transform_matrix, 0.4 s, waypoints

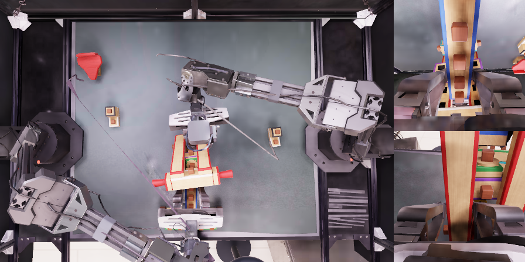R -14 -22 159, -78 -12 -62, -12 99 -4, 31. L -108 9 194, 71 0 -71, 1 100 2, 31. Camera 0 -1 846, 4 -1 -100, -1 -100 1
right matrix: -0.615 -0.122 -0.779 -0.014 -0.045 0.992 -0.120 -0.022 0.787 -0.039 -0.616 0.159; gripper: 0.031
left matrix: -0.705 0.014 0.709 -0.108 0.023 1.000 0.003 0.009 -0.709 0.018 -0.705 0.194; gripper: 0.031

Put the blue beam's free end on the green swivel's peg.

right matrix: -0.609 -0.164 -0.776 -0.015 -0.048 0.984 -0.171 -0.019 0.792 -0.066 -0.607 0.152; gripper: 0.000
left matrix: -0.699 0.006 0.715 -0.101 0.004 1.000 -0.004 0.008 -0.715 0.001 -0.699 0.195; gripper: 0.000
